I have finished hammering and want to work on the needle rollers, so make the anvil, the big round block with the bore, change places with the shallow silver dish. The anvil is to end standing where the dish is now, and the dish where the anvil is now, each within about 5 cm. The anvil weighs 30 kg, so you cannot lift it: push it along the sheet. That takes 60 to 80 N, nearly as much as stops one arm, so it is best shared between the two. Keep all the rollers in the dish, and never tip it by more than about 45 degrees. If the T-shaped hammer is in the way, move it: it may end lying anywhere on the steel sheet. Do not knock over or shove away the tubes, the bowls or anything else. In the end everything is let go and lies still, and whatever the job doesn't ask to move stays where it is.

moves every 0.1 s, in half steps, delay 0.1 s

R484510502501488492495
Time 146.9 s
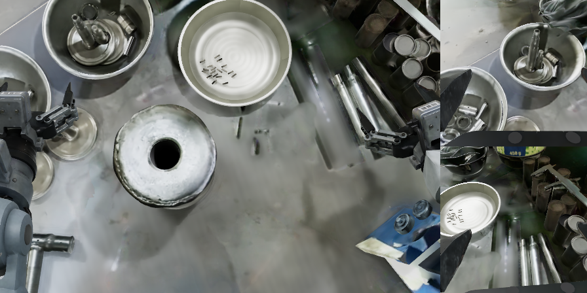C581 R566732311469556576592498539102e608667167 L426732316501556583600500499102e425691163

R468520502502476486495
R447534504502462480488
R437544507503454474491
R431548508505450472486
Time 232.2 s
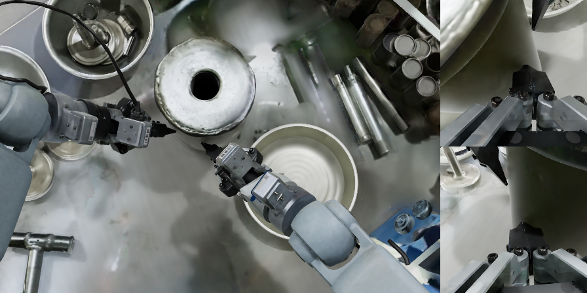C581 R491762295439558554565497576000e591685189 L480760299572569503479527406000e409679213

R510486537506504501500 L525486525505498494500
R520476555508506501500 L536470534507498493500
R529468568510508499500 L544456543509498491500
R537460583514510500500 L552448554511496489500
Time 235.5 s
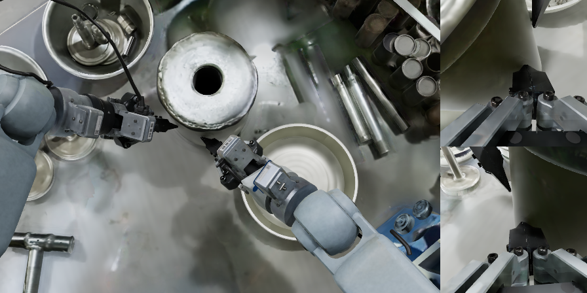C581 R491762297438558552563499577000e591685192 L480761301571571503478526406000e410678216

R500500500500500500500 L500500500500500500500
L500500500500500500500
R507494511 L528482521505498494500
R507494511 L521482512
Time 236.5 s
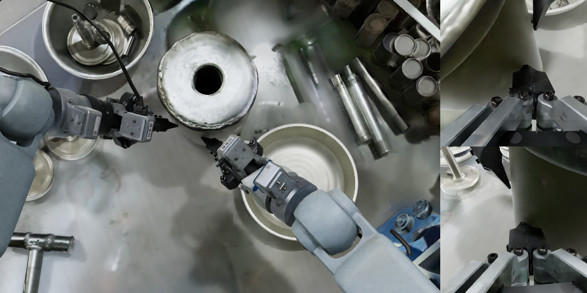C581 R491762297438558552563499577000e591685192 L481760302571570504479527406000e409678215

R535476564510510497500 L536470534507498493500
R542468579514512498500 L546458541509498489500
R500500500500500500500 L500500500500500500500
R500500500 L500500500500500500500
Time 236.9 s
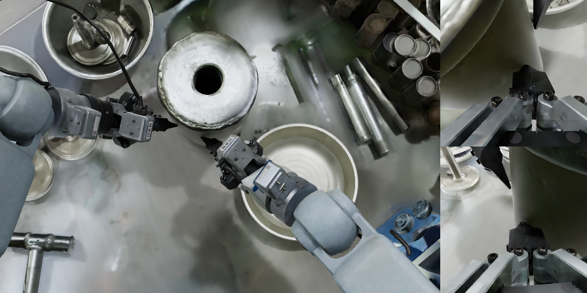C581 R491762297438558552563498577000e591685192 L481761302571570504479528406000e410678215

R500500500 L500502500
hold
hold
hold
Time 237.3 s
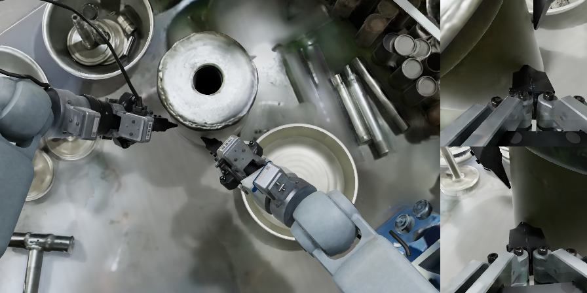C581 R491762297438558553564498577000e591685191 L481761302572570505479528406000e409678215

hold
R509500511502502500500 L507498507
R516498522504504498500 L517494512502500498500
R524490539506506499500 L526484519505498494500
R532482556510508497500 L535470530507498493500
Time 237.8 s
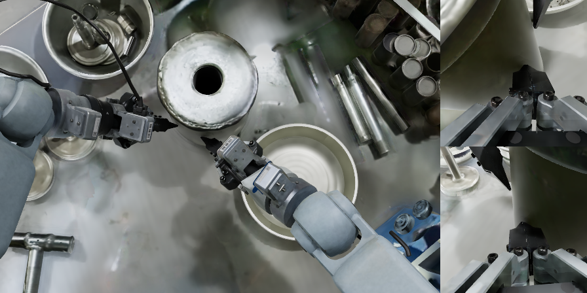C581 R491762297438558553564498577000e591685191 L481761302571570505479528406000e410678215

R538474571512510497500 L544460537507498491500
R545468583512514497500 L551452546509496489500
R548466590514514498500 L555448548509496489500
R552464594515514496500 L559446553511498487500
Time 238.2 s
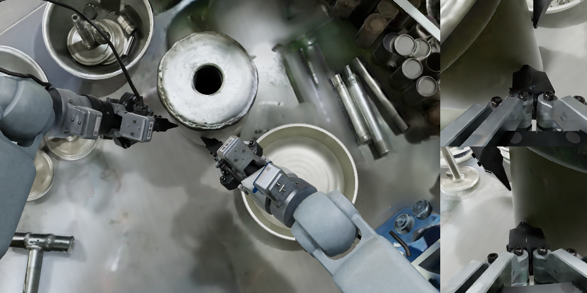C581 R491762297438558553564498577000e591685191 L481761302571570505479527406000e410678215

R552464594515514496500 L558446555511498487500
R552464596514514498500 L559448553511498487500
R552464596514514498500 L558448555511498487500
R553464599514514498500 L560448557511498487500
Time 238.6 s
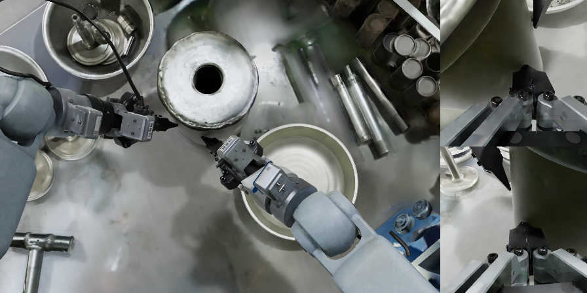C581 R491762298438558553564498577000e591685191 L481761302571570505479527406000e410678215

R555464601514514498500 L562448559511496487500
R555464603514514498500 L564448561511496489500
R557464607514514498500 L565446566511496489500e522488539
R559464607515514496500 L567446568511498487500e523488543
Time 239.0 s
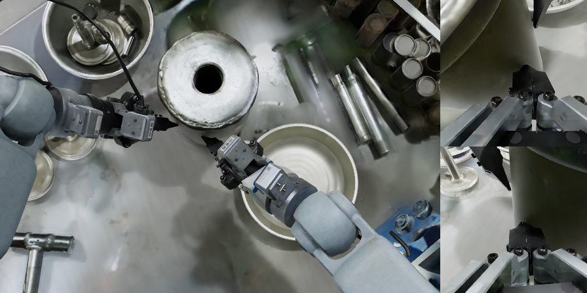C581 R491762298438557553564498577000e591685191 L481761303571570505479527406000e410678215

R558464609515514496500 L567448568511498487500
R560464611514514498500 L567448570511496487500
R500500500500500500500 L500500500500500500500
L500500500500500500500
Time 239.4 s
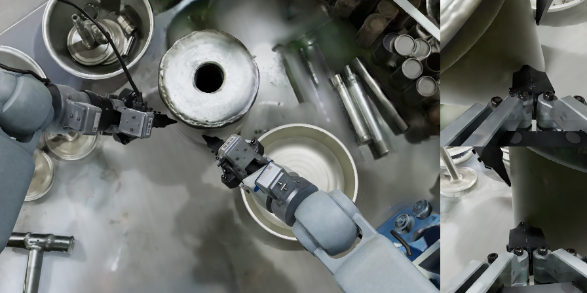C581 R491762298438557554564498577000e591685192 L479761303571571505479527406000e410677216

R502496502 L528488521505498494500
R502496502 L523482515
R502496502 L502494502e498500500
R502498502
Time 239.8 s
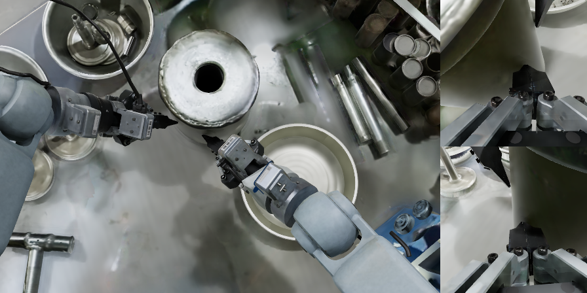C581 R492762298439557554565497576000e591685191 L481760304572570506480529406000e409677216

hold
R509496513 L509494505
R515494524504502500500 L519492510502500498500
R524486541506506499500 L530482521503498494500
R530478558508508499500 L539470530505498492500
R538472571508510497500 L548458538507498491500
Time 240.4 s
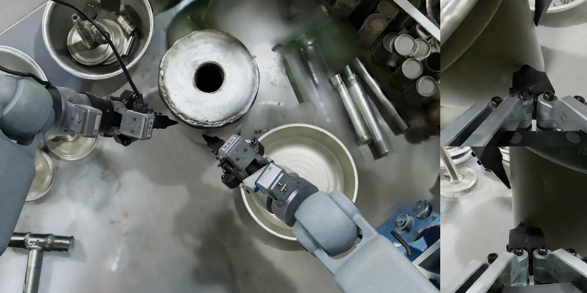C581 R492762298438557554564497577000e591685191 L481761304571570506480528406000e410677216

R545464585512512497500 L557448547509498489500
R548462592512514497500 L561446549511498487500
R552460596514514498500 L563442553511498487500
R552462596515514496500 L563444553511498487500
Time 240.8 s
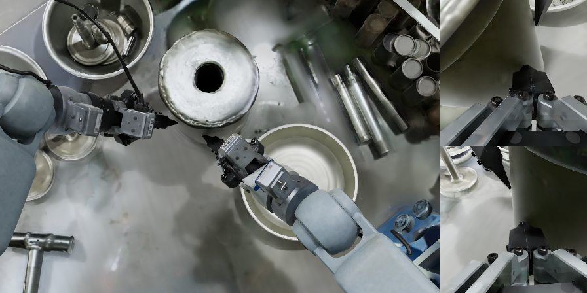C581 R491762298438557553564498577000e591685192 L481761304571571505480527406000e410677216

R552462596515514496500 L564444555511498487500
R553462599514514498500 L566444558511498487500
R555462601514514498500 L566444558512498485500
R555460605514514498500 L568444562512498485500
R557460607514514498500 L569444564511498487500
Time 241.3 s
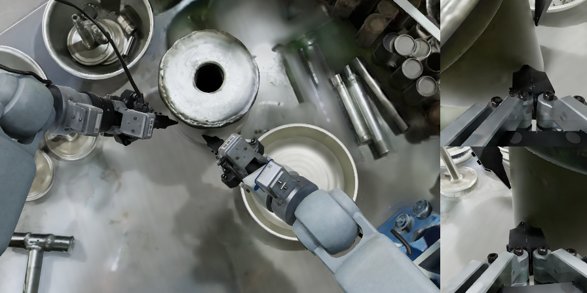C581 R491762298438558553564498577000e591685192 L481761304571570505480527406000e410677216

R558460609514514498500 L571444566511498487500e526488541
R560460611515512496500 L573444570511498487500e527488545
R562460616515512496500 L574444573511498487500
R563460618514514498500 L576444577512496485500
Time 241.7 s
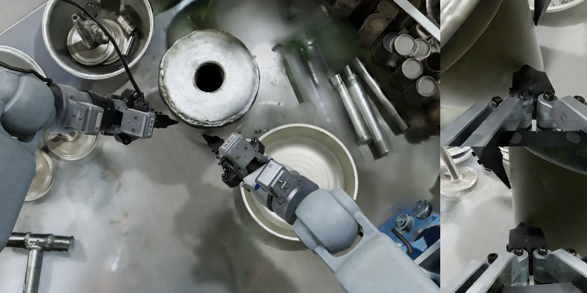C581 R492762298438558553564498577000e591685192 L481761304571571504479527406000e409677217

R565460622514514498500 L578444579511496487500
R500500500500500500500 L500500500500500500500
R500500500500500500500 L500500500500500500500
R496502502 L507514509
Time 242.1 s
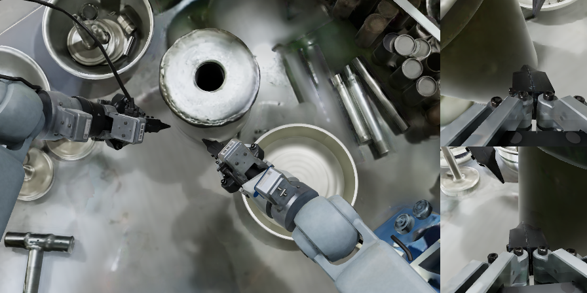C581 R491761297438557554564497577000e592685190 L478760302571570506480528406000e406676214

R497508490 L500506498
R496510483 L485508492
R496510485 L495506493
R502502496498500500500 L506502501
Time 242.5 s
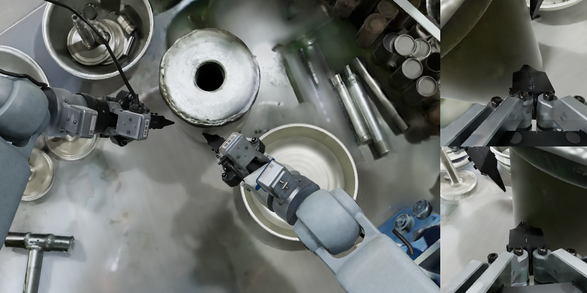C581 R492760299438557554564498577000e591685191 L479761304571570506481528406000e408677216

R509496507 L516498504500500500500
R517488524502502498500 L525488513502500496500
R526482541506506497500 L524480521504502496500
R532478556508508497500 L533472528505500494500
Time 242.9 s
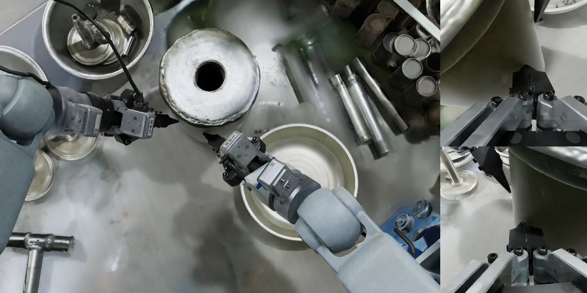C581 R492760299438557553564498577000e592685192 L481760304571570507481528406000e409677216

R540472571510510497500 L542462535507500493500
R542468575511510495500 L544460539509498491500
R545466581511512495500 L548456542509498491500
R545468581512512497500 L547458544509498491500
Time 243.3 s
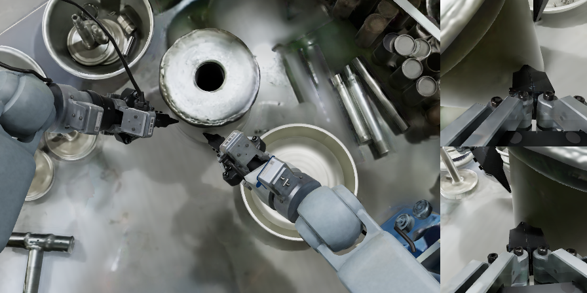C581 R492760299438558552564499577000e592685192 L481761304571570505480527406000e409677217

R545468581512512497500 L549458544509498491500
R547468584512512497500 L549458546509498489500
R547466586512512497500 L551458548509498489500
R549466588514512498500 L553458550509498491500
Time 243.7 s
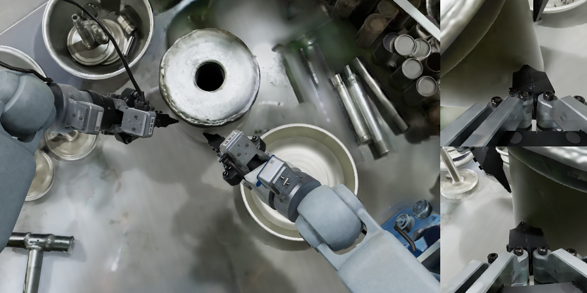C581 R492760299438558552564499577000e592685192 L481761304571571505479527406000e409677217

R550466590515512496500 L555458552509498491500
R552466594513512495500 L556458557509498489500
R554468597513512495500 L558458559509498489500
R555466601514512498500 L560458561509498491500
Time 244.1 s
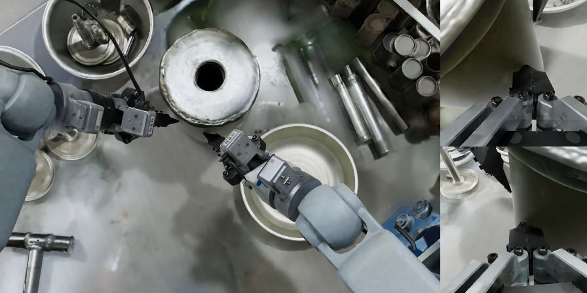C581 R492760299437558552563499577000e592684193 L481761304571571505479527406000e409677217

R555466603514512498500 L561458565509498491500
R500500500500500500500 L500500500500500500500
L500500500
R502498500 L505504509
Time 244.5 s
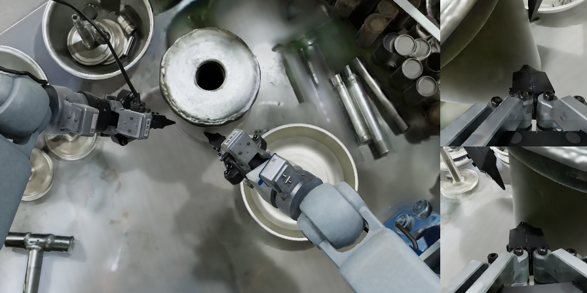C581 R492760299437558551563499578000e592684193 L480760303571570505480528406000e408677216

R502496502 L494504503
R502498502 L494504499
L496504498
R502498502 L496504498
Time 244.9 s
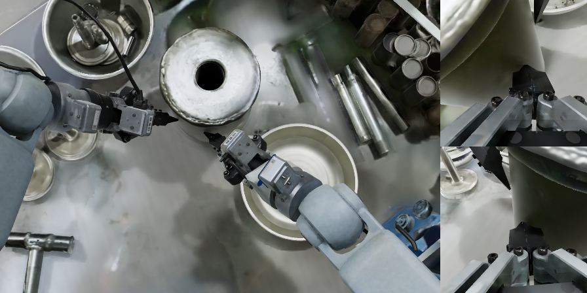C581 R492760299438558552563499577000e592684192 L481760305572570505480528406000e409677217

R508496515502502500500 L506498503500498502500
R513494526504504500500 L515492508502498500500
R521486543508506499500 L528480515504500496500
R532478560510508497500 L537470526507500495500
R538470575512512497500 L547460533507500493500
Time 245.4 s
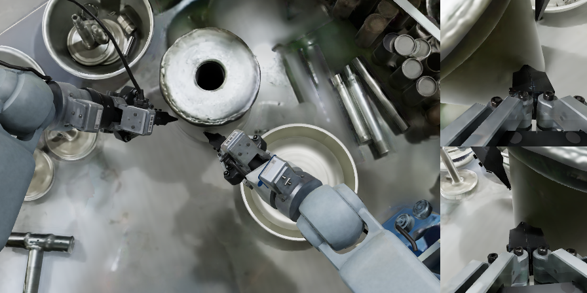C581 R492760299437558552563499577000e592684192 L481760305570571505480527406000e409677217

R546462590515514496500 L556450542509498489500
R548460594515514496500 L559448545511498487500
R551458600517516496500 L563446547511498487500
R551458600516514498500 L563446549511498487500
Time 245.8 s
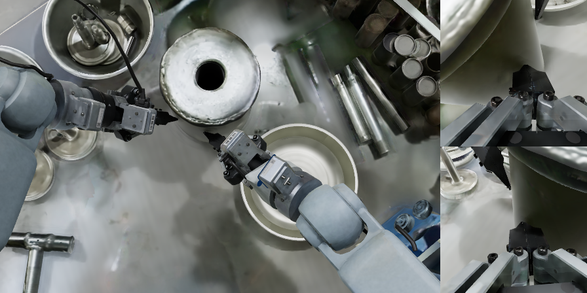C581 R492760299438558552563498577000e592684192 L481760305569572505479526406000e410677218

R553460602516514498500 L563446549511498487500
R553460602514514498500 L565446551511498487500
R553460604514514498500 L565446551511498487500
R553458604514514498500 L564446553512498485500
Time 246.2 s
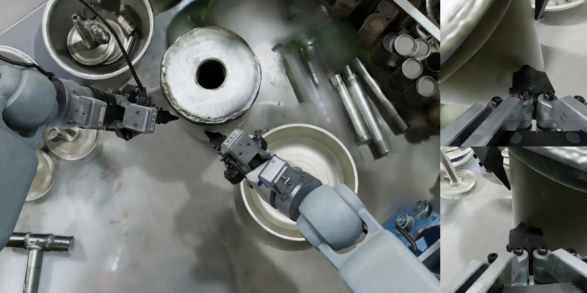C581 R493760300438558553564498577000e592684192 L481760305569572505479526406000e410677218

R500500500500500500500 L500500500500500500500
L500500500
R505496509 L508498499
R507494509 L495502493
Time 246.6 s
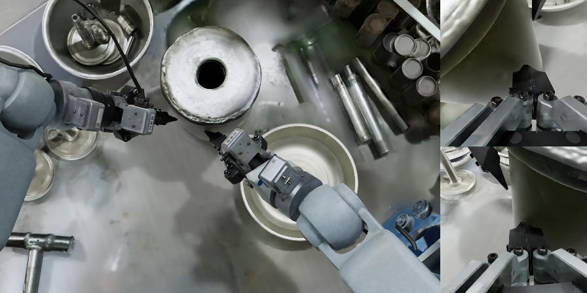C581 R493760300438558553564498577000e592684192 L481760305569572505479527406000e410677217

R507494509 L493504493e496500496
R505496509 L498502498
R505496509
R507496509
R512494521504502500500 L511498505
R517494532504504498500 L525496513502500498500
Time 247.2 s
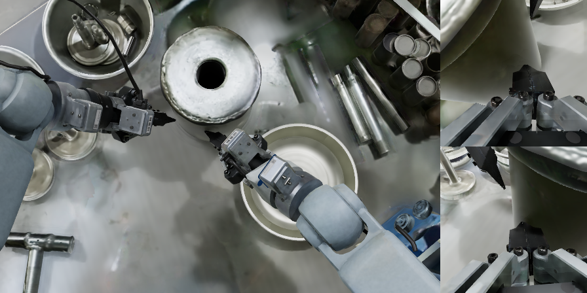C581 R493760300438558553564498577000e592684192 L480760304569572505479527406000e409677217

R525484549506508499500 L532486520505500494500
R535476566510510497500 L531474526507498491500
R544468579512512497500 L540464535507498489500
R550460594515514496500 L552454542509498487500
